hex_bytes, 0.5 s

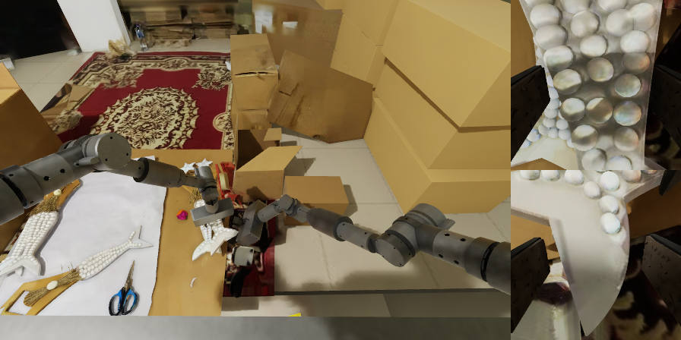R -75 865 471, -59 81 7, 21 6 98, 63. L -161 875 532, -10 96 27, 93 -1 38, 65. Base. Camera 955, 1 73 69, 100 -1 0

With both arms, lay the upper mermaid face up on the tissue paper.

7E57EC8328108017F2BD57F27FD8097FF8037EDB37800800800
